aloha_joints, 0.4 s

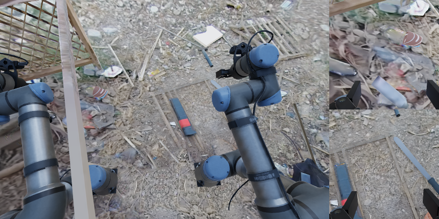R joints -78 -58 -108 -77 83 11, 389 -390 436, 46 -2 -89, -2 -100 1, 87. L joints 108 -112 105 -110 -98 16, 384 529 429, 48 0 -88, -2 -100 -1, 87. Camera -126 -45 1092, 47 -3 -88, -7 -100 -1
[1.892, -1.962, 1.836, -1.926, -1.717, 0.287, 0.99, -1.359, -1.018, -1.884, -1.347, 1.451, 0.191, 1.00]

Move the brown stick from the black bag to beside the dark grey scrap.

[1.892, -1.962, 1.836, -1.926, -1.717, 0.287, 0.99, -1.714, -1.336, -1.640, -1.382, 1.531, -0.157, 1.00]
